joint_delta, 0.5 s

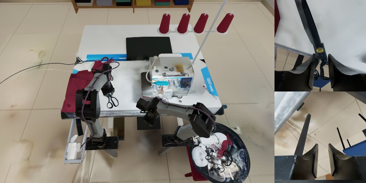R joints 55 82 48 -57 6 95, 109 -62 56, 8 -8 -99, -64 -77 1, 24. L joints -7 101 74 -54 -7 -30, 323 214 84, 17 10 -98, 41 -91 -2, 28. Camera -179 42 971, 51 -3 -86, -4 -100 2

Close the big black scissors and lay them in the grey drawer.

R500500500500500500501 L780389436400435058472
